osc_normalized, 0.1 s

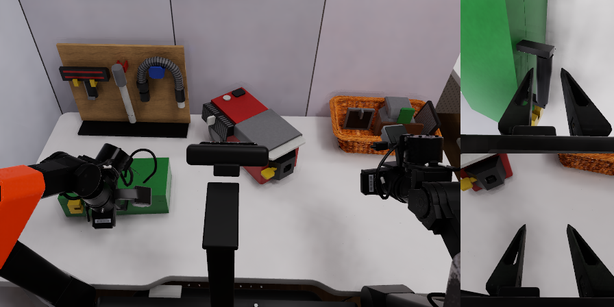R 200 -310 212, 81 13 -57, 16 -99 0, 42. L 204 286 68, 42 3 -91, -91 -7 -42, 27. Camera -385 -19 859, 70 2 -71, 3 -100 0

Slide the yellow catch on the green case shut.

[0.000, 0.000, 0.000, 0.000, 0.000, 0.000, 0.07, -0.015, 0.062, 0.075, -0.002, 0.008, -0.023, 0.83]
